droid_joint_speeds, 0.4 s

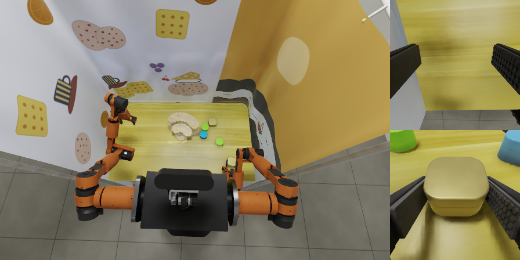R joints -57 96 92 95 16 -121 9, 267 -284 21, 85 -16 -50, -18 -98 0, 57. L joints -119 -87 105 -111 -12 138 -20, 455 405 218, 1 2 -100, -2 -100 -3, 73. Camera -14 -27 1377, 35 0 -93, 4 -100 1

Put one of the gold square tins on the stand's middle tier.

[0.12, 0.02, 0.03, 0.31, 0.01, -0.18, 0.00, 0.78, 0.00, 0.00, 0.00, 0.00, 0.00, 0.00, 0.00, 0.00]
